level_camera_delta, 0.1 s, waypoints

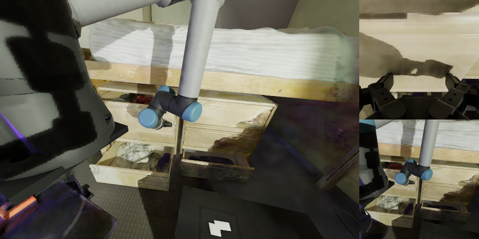R -91 391 627, 7 59 80, 100 0 -9, 85. Camera -172, 3 48 88, 100 -7 0

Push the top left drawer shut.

R499505511503500500500
